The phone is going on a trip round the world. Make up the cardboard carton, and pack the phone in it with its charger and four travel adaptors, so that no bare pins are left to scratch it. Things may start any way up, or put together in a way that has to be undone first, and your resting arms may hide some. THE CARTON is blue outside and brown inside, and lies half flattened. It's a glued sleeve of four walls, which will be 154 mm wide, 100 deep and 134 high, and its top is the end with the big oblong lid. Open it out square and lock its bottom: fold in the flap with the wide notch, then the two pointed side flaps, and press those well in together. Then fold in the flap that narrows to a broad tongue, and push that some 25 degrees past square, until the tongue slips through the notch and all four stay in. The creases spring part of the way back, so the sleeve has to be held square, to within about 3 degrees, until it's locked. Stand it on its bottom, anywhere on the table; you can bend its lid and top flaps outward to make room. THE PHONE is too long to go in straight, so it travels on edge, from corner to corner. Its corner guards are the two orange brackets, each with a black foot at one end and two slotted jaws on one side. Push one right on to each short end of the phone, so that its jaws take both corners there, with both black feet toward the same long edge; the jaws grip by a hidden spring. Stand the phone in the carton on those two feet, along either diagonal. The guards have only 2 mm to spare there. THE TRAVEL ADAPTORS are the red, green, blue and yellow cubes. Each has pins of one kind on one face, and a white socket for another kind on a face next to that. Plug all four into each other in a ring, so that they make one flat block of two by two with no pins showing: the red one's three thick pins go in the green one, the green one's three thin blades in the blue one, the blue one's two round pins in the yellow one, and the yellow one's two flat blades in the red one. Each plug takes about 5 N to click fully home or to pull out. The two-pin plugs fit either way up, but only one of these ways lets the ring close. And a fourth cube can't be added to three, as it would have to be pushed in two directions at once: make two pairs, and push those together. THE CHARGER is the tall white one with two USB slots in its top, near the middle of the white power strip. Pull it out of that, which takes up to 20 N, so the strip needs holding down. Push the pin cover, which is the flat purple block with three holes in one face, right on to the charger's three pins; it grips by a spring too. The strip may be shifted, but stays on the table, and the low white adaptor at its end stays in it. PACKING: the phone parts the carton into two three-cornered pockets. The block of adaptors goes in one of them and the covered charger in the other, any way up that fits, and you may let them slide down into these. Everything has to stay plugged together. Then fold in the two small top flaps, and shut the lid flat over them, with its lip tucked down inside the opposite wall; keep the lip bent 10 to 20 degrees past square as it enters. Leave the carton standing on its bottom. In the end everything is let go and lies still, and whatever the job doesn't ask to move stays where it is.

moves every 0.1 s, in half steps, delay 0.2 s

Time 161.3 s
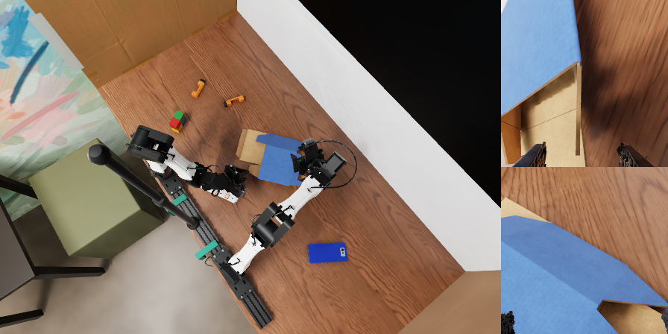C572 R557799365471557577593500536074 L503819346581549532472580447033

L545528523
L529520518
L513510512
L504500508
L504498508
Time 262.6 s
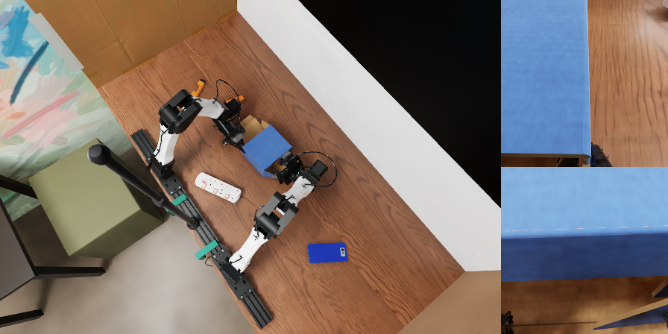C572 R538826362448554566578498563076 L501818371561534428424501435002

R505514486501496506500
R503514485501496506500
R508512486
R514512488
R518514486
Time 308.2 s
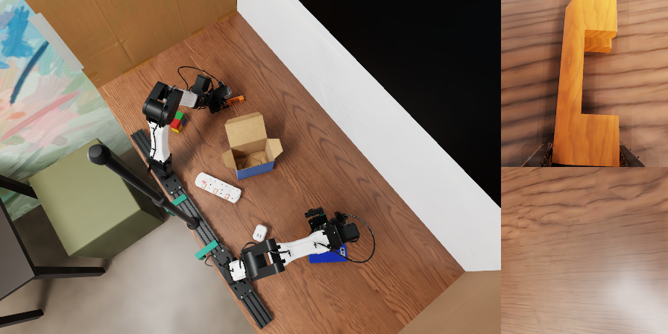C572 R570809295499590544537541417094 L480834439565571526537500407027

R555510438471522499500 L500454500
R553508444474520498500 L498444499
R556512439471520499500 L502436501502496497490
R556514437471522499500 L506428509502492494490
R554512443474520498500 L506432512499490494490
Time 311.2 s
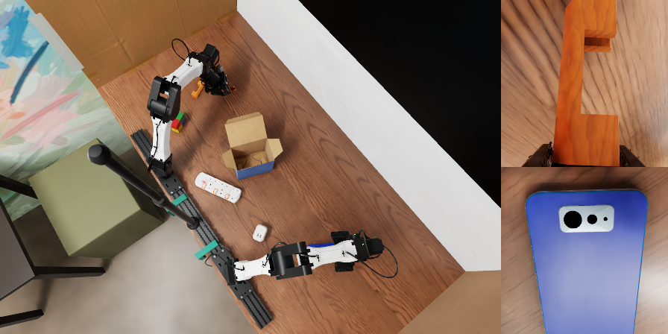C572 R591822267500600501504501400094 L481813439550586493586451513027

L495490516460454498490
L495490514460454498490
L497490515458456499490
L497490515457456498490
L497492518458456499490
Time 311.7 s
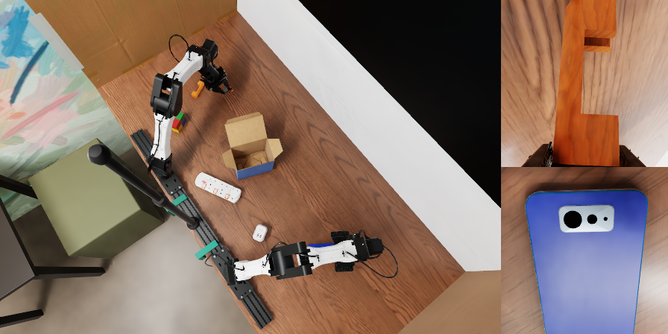C572 R591822267500600501504501400094 L481811442553583483578460548027

L495492516458456499490
L495492516457454498490
L495492516457454498490
L495494516456454500490
L497494515456456500490
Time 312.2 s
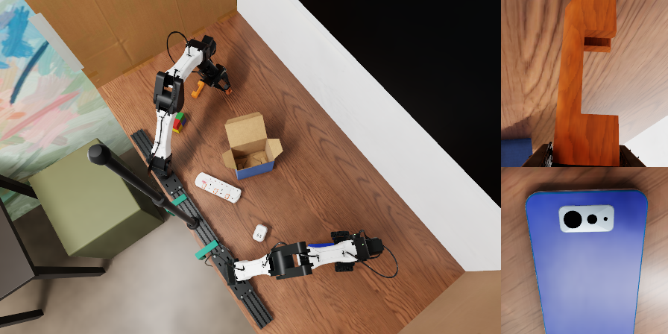C572 R591822267500600501504501400094 L481809444557579476563476574027

L497502515461460499490
L496510512464464499490
L494520508474474498490
L494522508483482500490
L493522503488488499490
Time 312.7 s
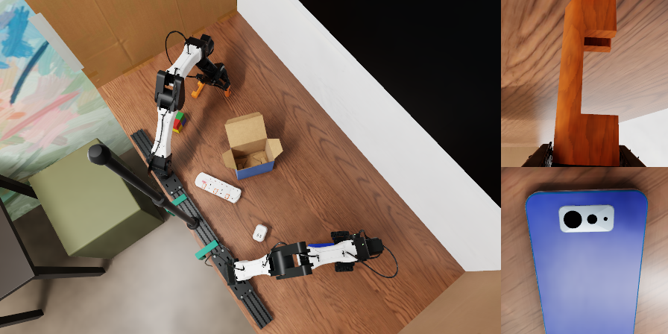C572 R591822267500600501504501400094 L482810446562573472545495589027

L493528500490492500490
L491532496489494502490
L489532495489494502490
L489534495490494500490
L489530495490494500490
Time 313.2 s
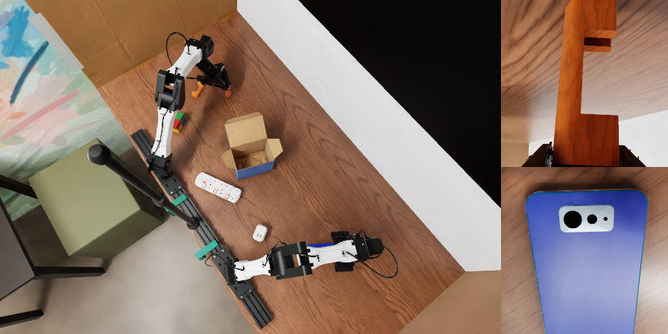C572 R591822267500600501504501400094 L482812447564572473542496590027

L489522495489494502490
L489518495489494502490
L489516495492494501490
L490514497492494501490
L489514495492494501490
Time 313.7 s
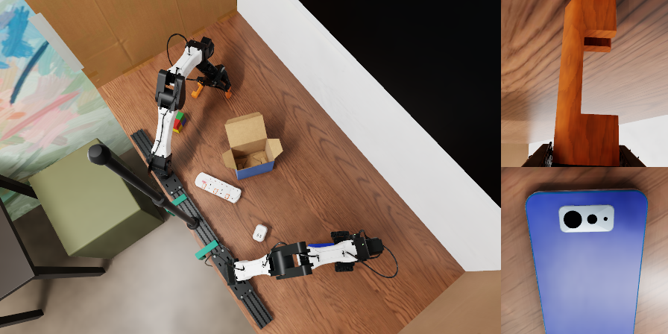C572 R591822267500600501504501400094 L482814447564572473542497591027

L491510499493496500527
L492508497494496501527
L496508499497498500521
L498504499
L500500500
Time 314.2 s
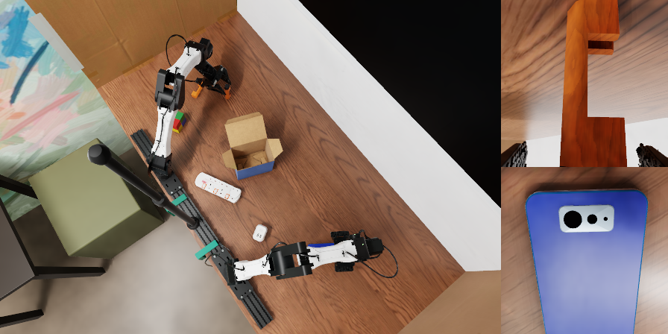C572 R591822267500600501504501400094 L481815446564571472540500592052

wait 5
L480480508
L460458518
L465458521
L470454530517506500500
L473452520520510502500
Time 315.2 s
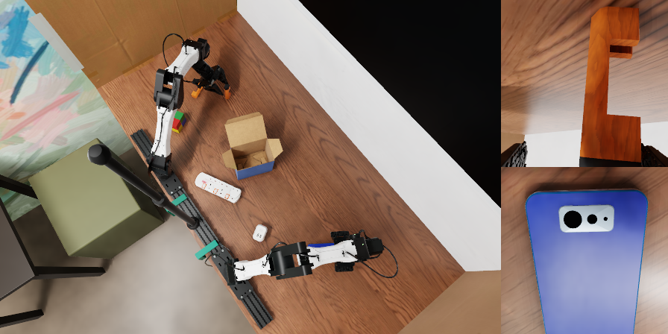C572 R591822267500600501504501400094 L477813446564571470538505592052

L484458508533516509500
L488466499544522515500
L491466486550524519500
L495456476556526521500
L498454472559528521500
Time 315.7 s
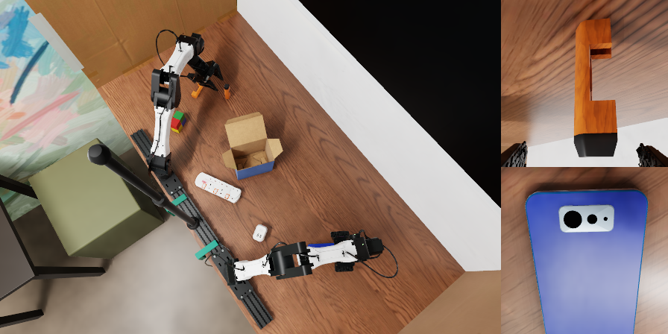C572 R591822267500600501504501400094 L472811449561576475542496591052

L496462468555528523500
L492472470554526524500
L490478473554524524500
L492480474554524524500
L490478476554524524500
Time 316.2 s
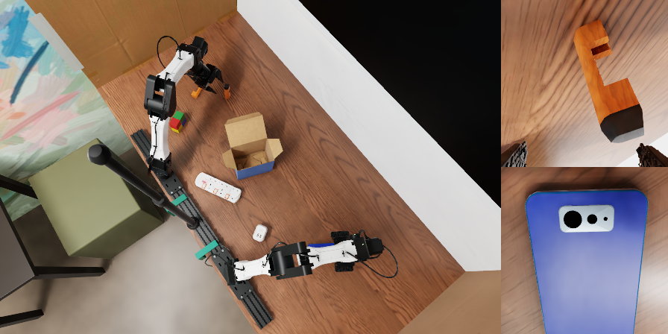C572 R591822267500600501504501400094 L472809444550586494556474579052

L489478477554524527500
L489480477554524527500
L490480480556524526500
L489482482556522526500
L489484482556522528500
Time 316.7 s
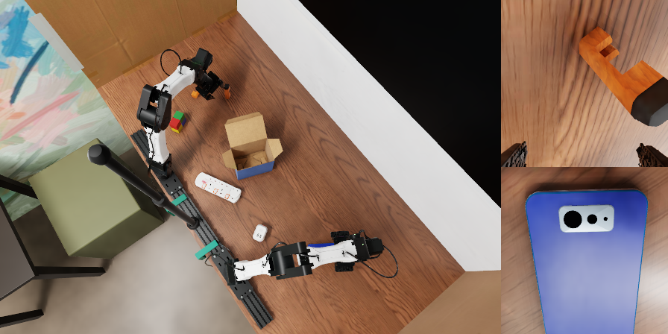C572 R591822267500600501504501400094 L472810438540590514569460560052

L490484483556522528500
L489486485556522528500
L488486489554520527500
L488488489554520527496
L491490491556520528500
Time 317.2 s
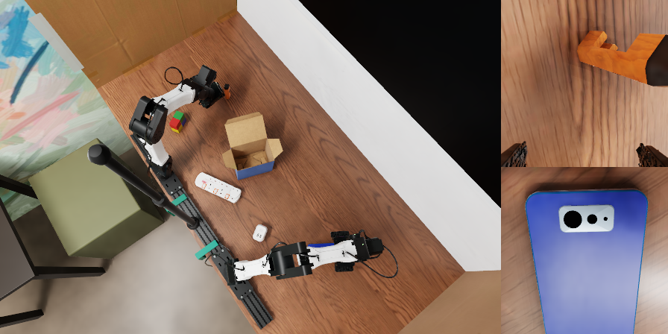C572 R591822267500600501504501400094 L472813433534587537581453535052

L492492494556520528500
L492494497556518528500
L492494501555518530500
L493494503555518530500
L496494509555518530500
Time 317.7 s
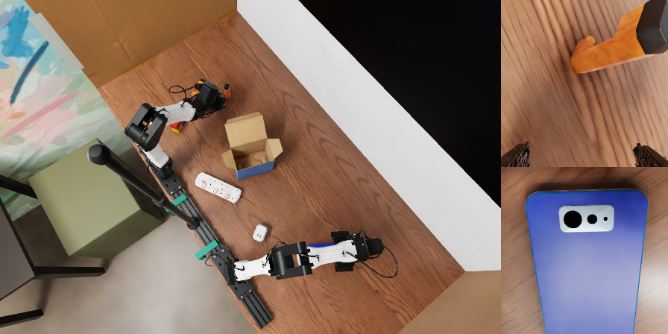C572 R591822267500600501504501400094 L473817430532575559589455509049

L496500512554516532500
L496510512550516534500
L495520511547514537500
L495516514547516537500
L497514515543514536500
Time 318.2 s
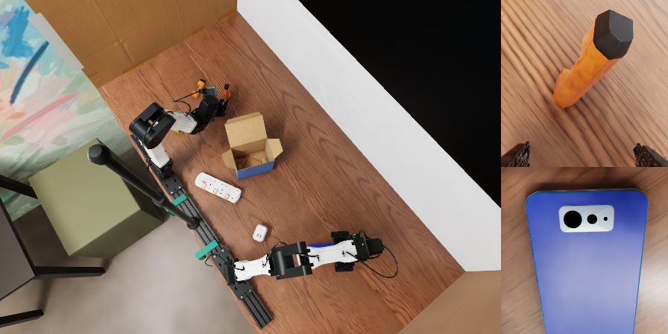C572 R591822267500600501504501400094 L475817433534553578592465483049

L496512509531510532500
L499508509529508528500
L501500513531508525500
L501504513531508525500
L498508506522506524500
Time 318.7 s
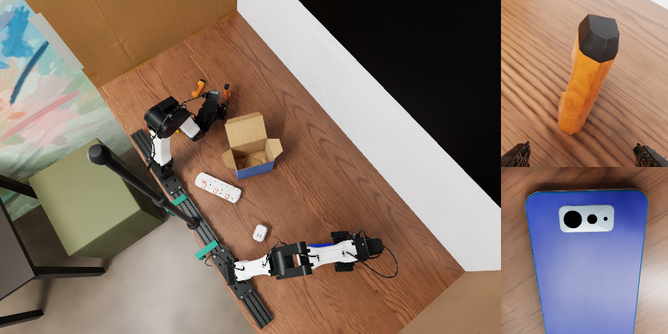C572 R591822267500600501504501400094 L476820436537537586593481468049

L500506507519506521500
L500498510523506516500
L501498508519504514500
L498502506509502514500
L499496504506500509500
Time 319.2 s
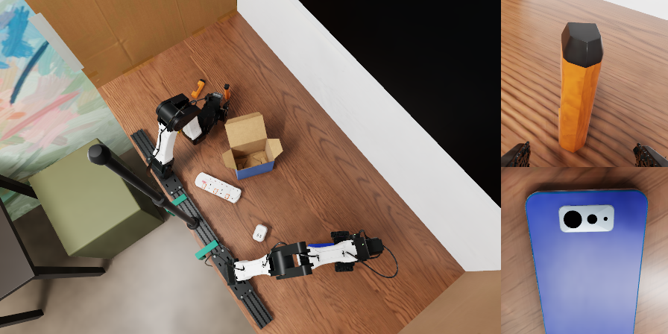C572 R591822267500600501504501400094 L476822437539527588592494461049

L499488504506498505500
L499488504506498505500
L499490504505498504500
L501490506
L501490506
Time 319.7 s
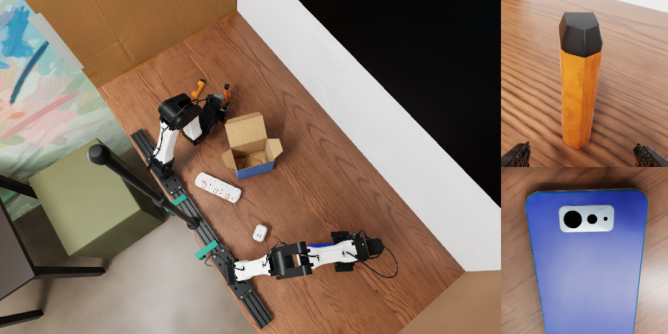C572 R591822267500600501504501400094 L476823437539527588592498460049

L502490504
L500490503
L502490504
L502490504
L503490502
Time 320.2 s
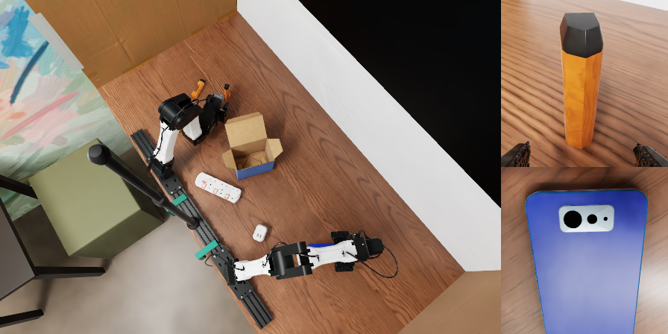C572 R591822267500600501504501400094 L476823437538527588592500460049

L503490502
L503490502
L503492502
L503496502
hold
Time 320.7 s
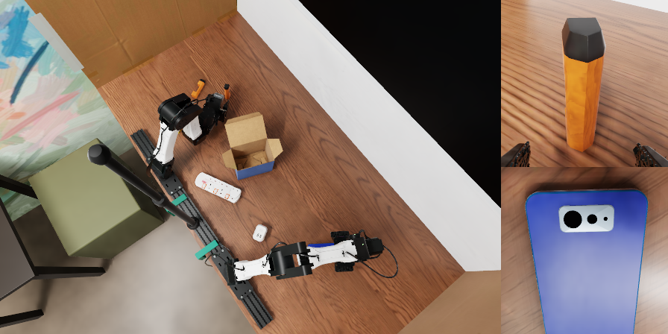C572 R591822267500600501504501400094 L476822438538526589592500461049

hold
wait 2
R499526502 L514502522501492498500
R500552503 L525506543501484498500
R495566504 L524512552501484498500
R483572500497500508500 L512534545496486502500
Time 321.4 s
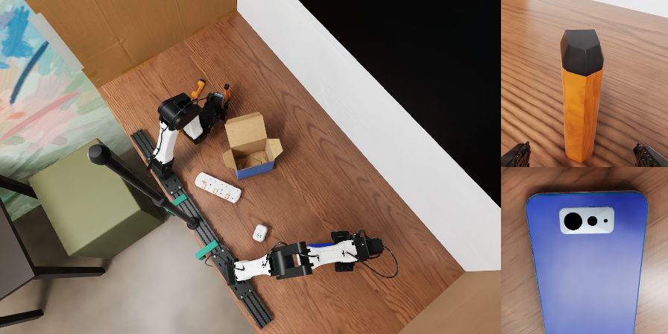C572 R593823268502600501504501400094 L478820440537524590593500462049

R482558501498500506500 L501546533492492504500
R484544501 L501542526492496504500
R486530502 L495536516493496503500
R486522502 L491536509493498503500
R486518502 L492538501492498504500
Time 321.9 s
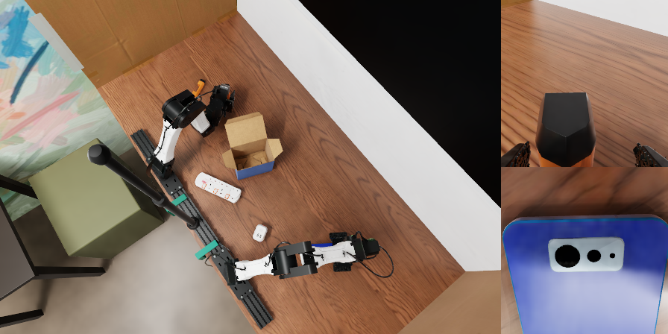C572 R593832267501600501504501400094 L482819449532521592595499467049

R486516502 L490536500492498504500
R486516502 L492536501493498503500
R489512502 L492534501493498503500
R494506501 L493528500493498503500
L494512501
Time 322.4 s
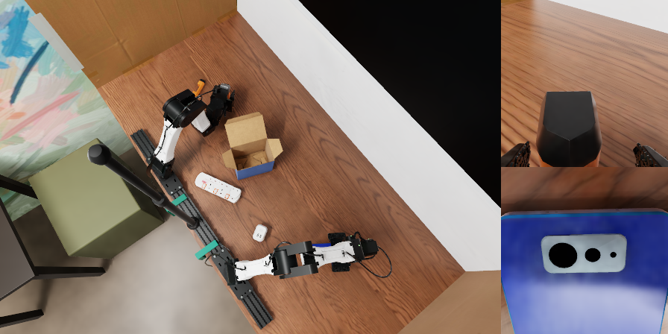C572 R592834267500600501504501400094 L482821449531523592595500468049

L497506500
L498504499
R500500500500500500460 L501504498500502500460
R500500500500500500460 L501504498500502500460
R500500500497500500460 L501502498500502500473
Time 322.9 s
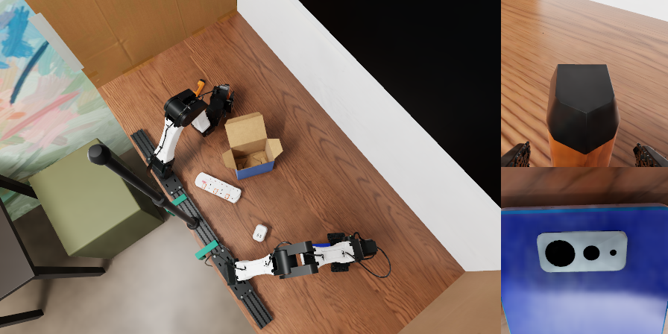C572 R591835267500600501504501400084 L481823450530525592595499469038

R500500500500500500460 L501500498500502500479
R500500500500500500460 L500500500500500500479
L500500500500500500479
R501472498 L498472499
R500442497 L498446499
R492416514502502497490 L498410496497506498490
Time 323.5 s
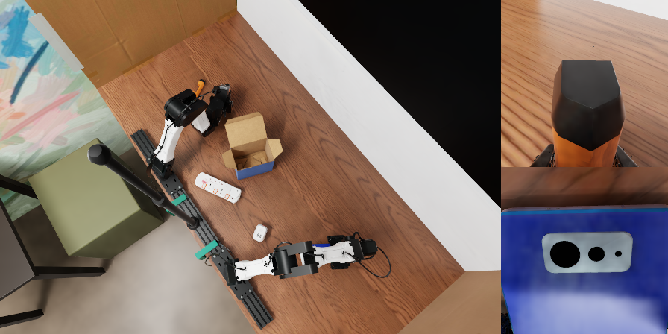C572 R591835267500600501504501400076 L481824450530525592595499469021

R497394532508504489490 L501380496496514492490
R482374559516510482490 L506352482492526484490
R470358579522514476490 L513350468487536481490
R451358588525518479490 L522350449483542475490
R431372591529522487490 L532350439483546473490
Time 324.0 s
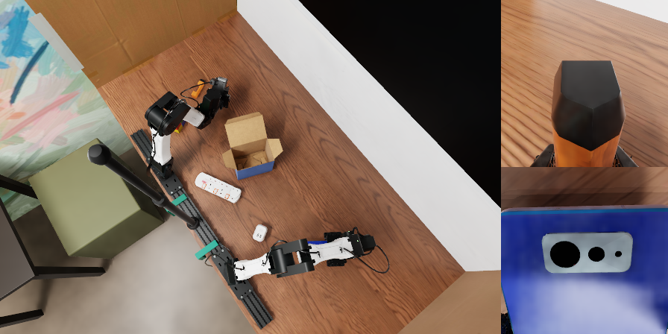C572 R585829269493600499503500400076 L479813449533535588594500465021

R428384589530524492490 L539350429484548471490
R425388586530524492490 L540352421485548469490
R425386589530524492490 L540362411484548471490
R421384588530524492490 L539368402481548471490
R422384587532524493490 L538376394481548471490
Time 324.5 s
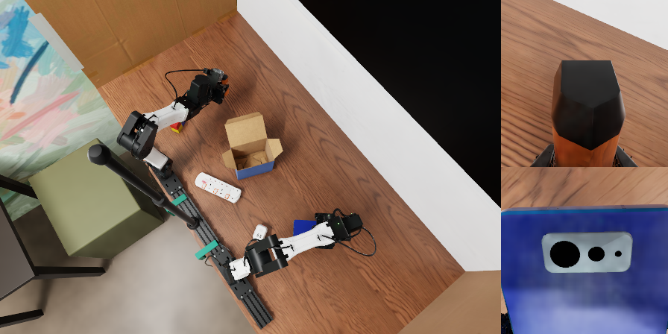C572 R572807288503599512493512401076 L481790436558548566580480444021

R420386583532526493490 L538380387481548471490
R427396573530524497490 L533392393484544474490
R435404562527522497490 L530406401486540475490
R444410556527522497490 L527416406486538478490
R466420540524516495490 L521436426492528484490
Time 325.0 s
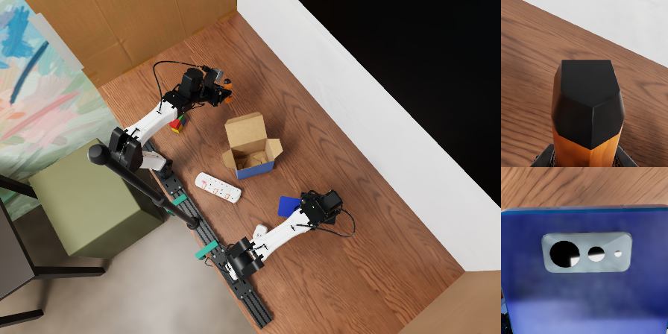C572 R557792305507597524483525405076 L485773418577550540561460432021

R468412541525514493490 L521434426495528484490
R464402546524514490490 L518436417492528484490
R452394556528514488490 L518430407489532482490
R465404539525512489490 L516436427495524484490
R468404534525514489490 L515438425495526484490
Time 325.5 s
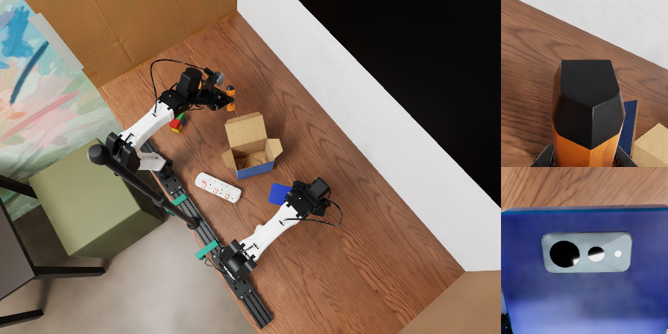C572 R549786313507596528475529408076 L488768407584549523549450429021

R466404540524516490490 L514444416491528486490
R455396549525514489490 L513440403487532483490
R467408533523512489490 L510444425492524484490
R470406528524514490490 L509446420492524484490
R466404530524516490490 L510450408488528486490
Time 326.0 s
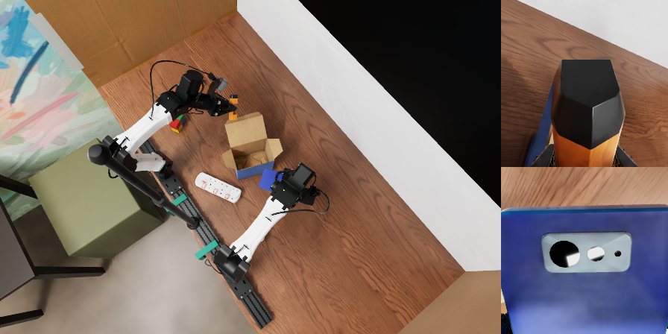C572 R539776324511593536471538412076 L492761393590544504533439428021

R459398539524514490490 L510448398486530485490
R471412523521512491490 L509448395483532483490
R491434506517512493490 L508452394482532484490
R505452494512510494490 L506460396482532484490
R503452492512504494490 L505472395481532486490
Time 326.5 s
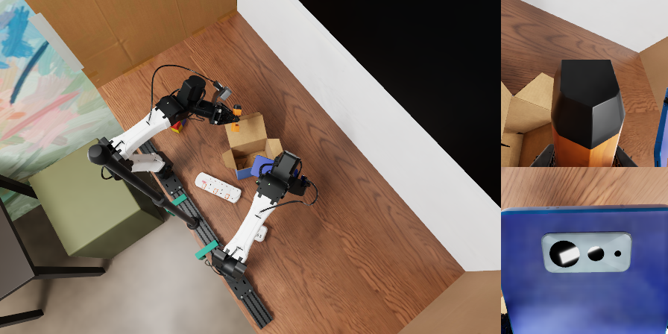C572 R532768332515590541467544417076 L495756378591538486518431430021

R502452494512502494490 L503484391477532488490
R501452496513502492490 L500498394476530492490
R501458496512502494490 L498512400475530494490
R499468494509500494490 L498524404474530496490
R500478497507500497490 L497532409474530498490
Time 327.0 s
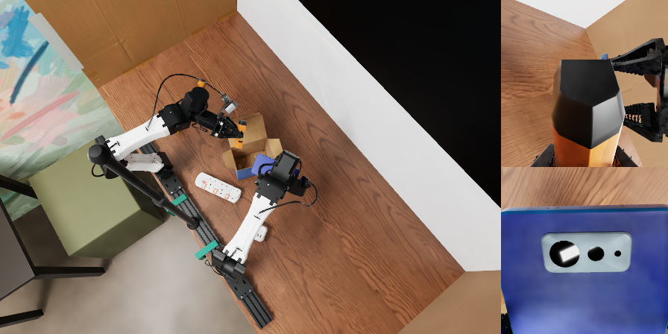C572 R533766332517589542465545418076 L498751361590527466499423436021

R500490497 L497538426476526500490
L497540446480522500490
L498542459483518503490
L497542466485518504490
L494530471489514505490
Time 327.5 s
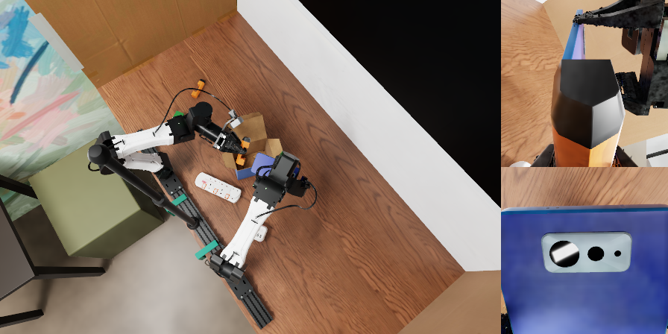C572 R532762331519587546466550420076 L501757347584515448483417447021

L497518473492510504490
L502508474496508502490
L506506477499506502490
L510506480
L510500483
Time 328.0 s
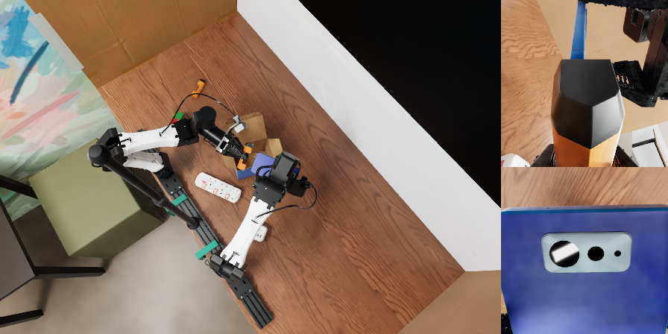C572 R532762331519587546466550420076 L503761344581513443481414453021

L511494485
L508490489
L504488491
L500484493
L500482493502500494490
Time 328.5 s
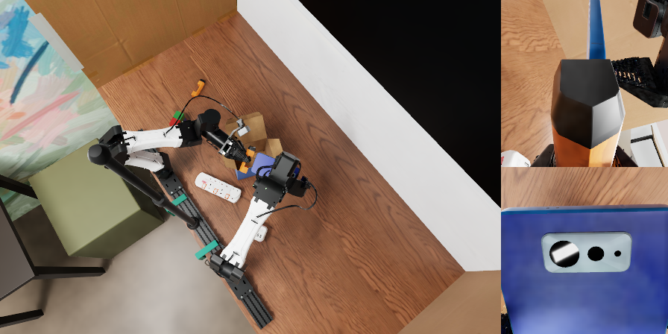C572 R533762331519587546466550420076 L505763342580515442483413454021

L499482492502500494490
L500484493
L498486496
L497486498
L497488498
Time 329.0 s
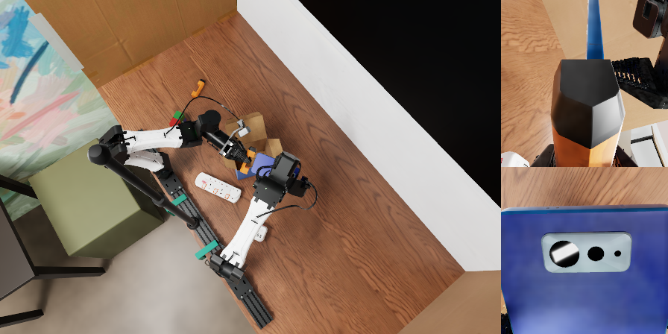C572 R533762331519587546466550420076 L505763341580515442483413454021

L498490499
L498496499
hold
hold
hold
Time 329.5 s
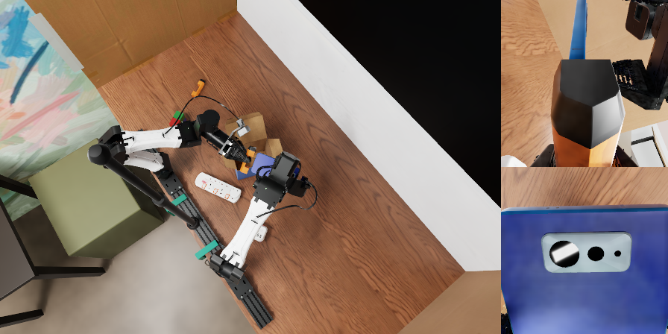C572 R533762331519587546466550420076 L505761341581514442481414453021

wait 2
L506502502498500499490
L512502504496500495490
L514506505494498498490
L514522505493498507490
L511532505493498510490
L509532504494500508490
L505532504496500509490
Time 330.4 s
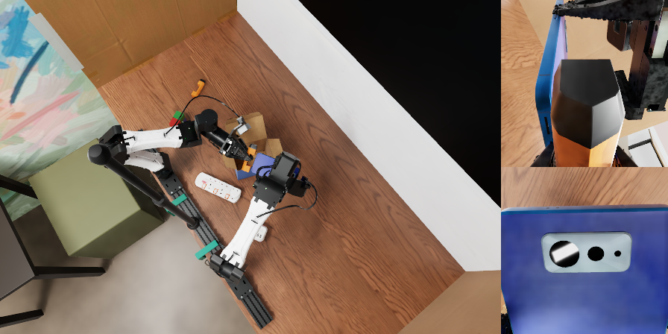C572 R533762331519587546466550420076 L506757342581507442475415453021

L503536502495500511490
L503536502495500511490
L503536502496500512490
L503532502497500510490
L500520503498500506490
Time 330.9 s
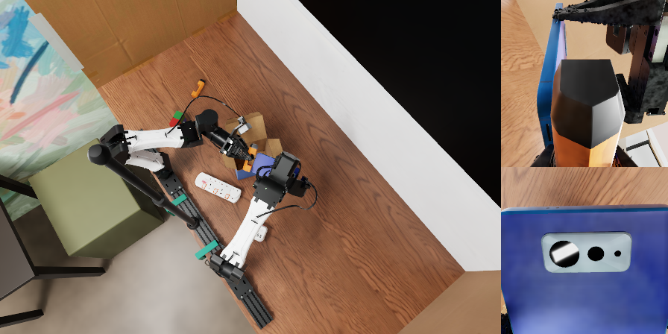C572 R533762331519587546466549420076 L507758342581507442475415454021

L499512502
L500506500
hold
hold
hold
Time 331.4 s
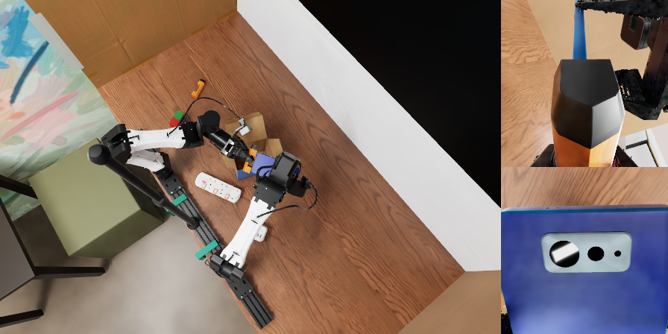C572 R533762331519587546466549420076 L507761342581509442478413456021

hold
L504498501
L507500500500498500490
L507498500
L504494501
L506494499
L510494497
L512494497
L514494498
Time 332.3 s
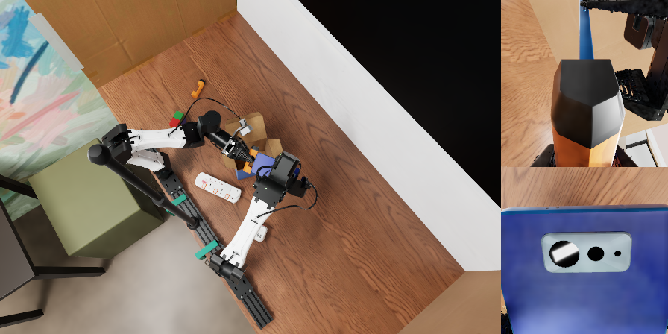C572 R533762331519587545466549420076 L508762342581510442479413456021

L516492499
L516490502
L515488503
R498498503 L512488504
R495498504 L511486505
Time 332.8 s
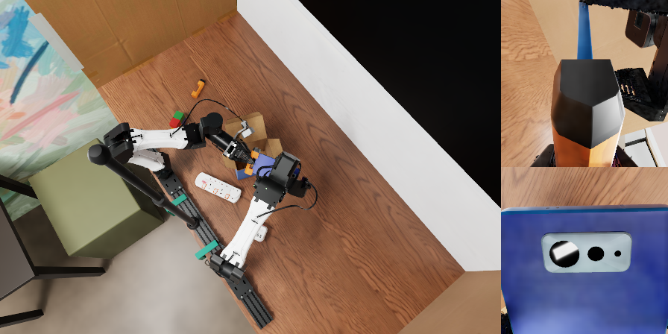C572 R533762330520587545466549420076 L509762340580510441479413456021

R495498504 L509486504
R495498504 L509486504
R495498504 L506488505
L505490504
L502494504
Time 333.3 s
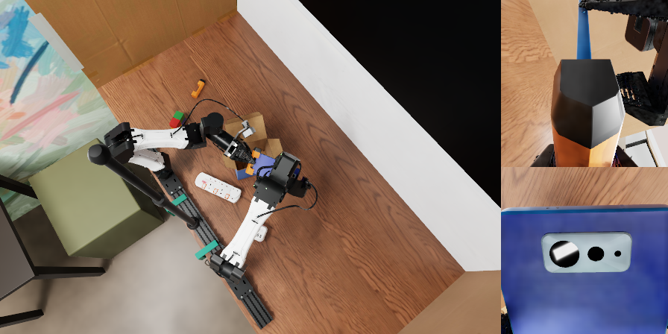C572 R533762331520587545466549420076 L510762340581510442479413456021

L502494504
L502494504
L502494501
L502494501
L502494501
L500496503
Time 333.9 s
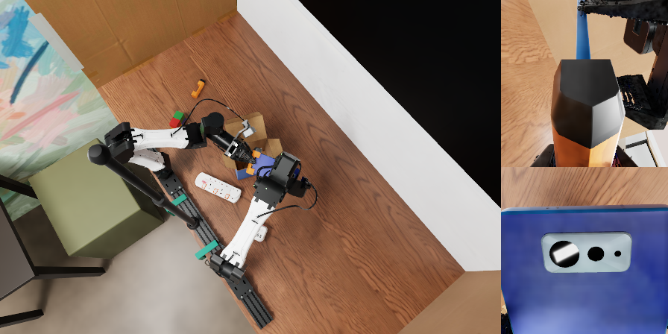C572 R533762331519587545465549420076 L510762340581510442479413456021

L502496501
L500496500
L500496500
L500496500
L500496500
L500496500
L500496500
R496498502500498500490 L504496498
R489498505502494501490 L508496496
R483498507502492504490 L514496495
R476500510503490507490 L517496497500502500490
R472500512504490508490 L517496497
R466500513503488510490 L515496496
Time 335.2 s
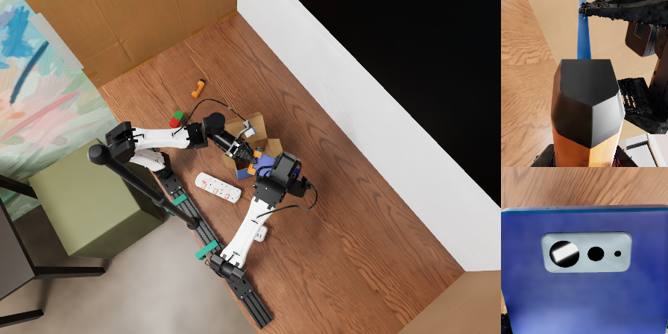C572 R533762331519587546465550420076 L511761340581510442479413456021

R463500513505488511490 L511496498
R462500515506486512490 L508494499
R459500515505486514490 L505494496501494496490
R459500515505486514490 L505496496497490493490
R459500515505486514490 L504496498499490494490
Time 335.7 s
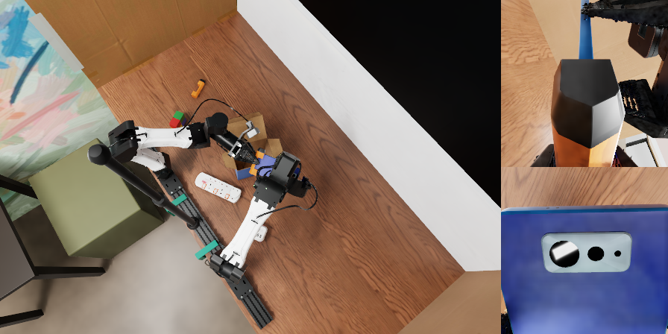C572 R533762331521587545465550420076 L513762340580510441479413456021

R457506515505486516490 L501502498497492498490
R454512519504486518490 L500504503499496502490
R453512520504486518490 L501504506499500504490
R453512520503486520490 L501504506
R454512519504486518490
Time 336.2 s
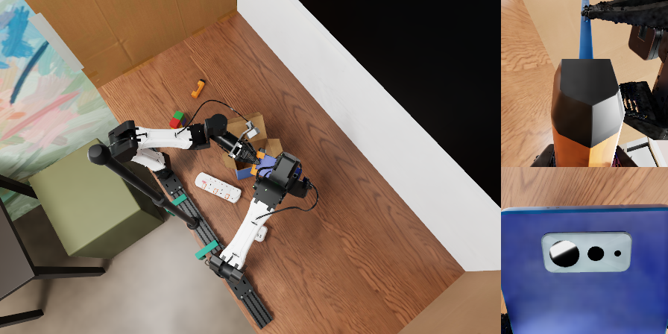C572 R534760330523586546466551421076 L514761339582508443477414455021

R461512516503488517490 L499502502
R467512515502490514490 L497504500
R471512513502490514490 L497504500
R476512510501492513490 L496504502
R481512509500494510490 L494504501
R484512508500496510490 L494504501
R483512507500496510490 L494504501
R483512507500496510490 L494504501
R483512507500496510490 L494504501
R483512507500496510490 L494504501
R485512507500496510490 L497504500
R485512507499496509490 L497504500
R486512505500496507490 L498504499
